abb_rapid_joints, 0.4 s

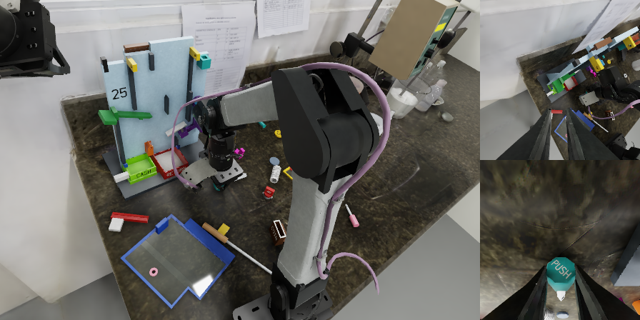R joints 4 110 65 -45 7 -96, 324 -225 26, 0 -11 -99, 99 17 -2, 29. L joints -19 98 113 -68 15 -9, 384 57 341, 46 -43 -78, -32 -90 30, 17. Camera -34 6 597, 54 -41 -74, -41 -89 20
T_ROB_R: MoveAbsJ [4.2,109.6,64.7,-45.5,6.6,-95.7], vmax, fine, tool0;
T_ROB_R: g_MoveTo 29.3;
T_ROB_L: MoveAbsJ [-18.5,97.9,112.8,-68.3,15.1,-9.2], vmax, fine, tool0;
T_ROB_L: g_MoveTo 16.8;

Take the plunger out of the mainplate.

T_ROB_R: MoveAbsJ [4.2,109.8,64.6,-44.9,7.4,-95.9], vmax, fine, tool0;
T_ROB_R: g_MoveTo 18.8;
T_ROB_L: g_MoveTo 16.2;
